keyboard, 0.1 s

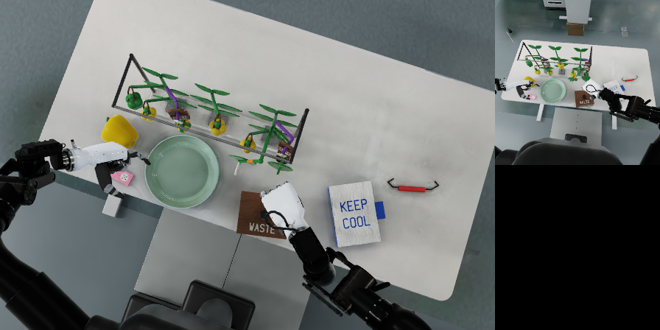R 62 1429 74, -31 95 -6, -40 -7 91, 58, tips -27 106 190, -30 183 207, -38 125 157, -59 130 148, -79 136 140. L -279 1394 149, 61 47 -64, 57 30 77, 93, tips 8 88 194, 4 212 193, 23 127 151, 45 133 146, 66 138 140. Camera 1560, 0 99 13, 100 0 0

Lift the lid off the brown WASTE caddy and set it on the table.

R> a2 f2 s1 q1 l1 x3
